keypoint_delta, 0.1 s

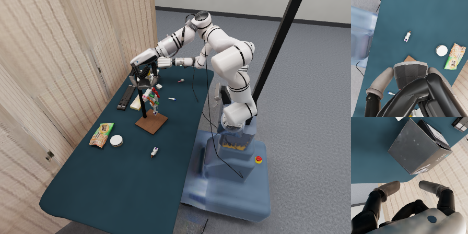R -129 892 1243, -47 73 50, -88 -32 -35, 31, tips 14 94 121, 4 123 151, -8 77 94, -25 82 78, -43 76 77. L -123 502 594, -4 100 -7, -100 -4 -7, 50, tips 22 90 125, 44 132 144, 34 76 79, 51 74 70, 61 81 51. Camera 1053, 0 76 64, 100 0 0

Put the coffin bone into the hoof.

R505535464506490518494498499t500500499i500499500l500500500 L500500500551502504450498497m500500500
